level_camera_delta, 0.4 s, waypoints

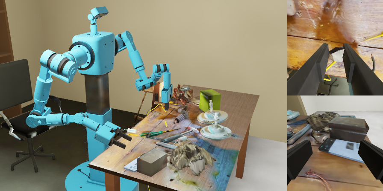R -92 768 1379, 89 33 -31, -34 3 -94, 72. L 165 791 1918, 3 100 7, -33 8 -94, 21. Camera 864, 0 34 94, 100 0 0

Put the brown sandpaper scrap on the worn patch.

R500500500 L484520591500441501495
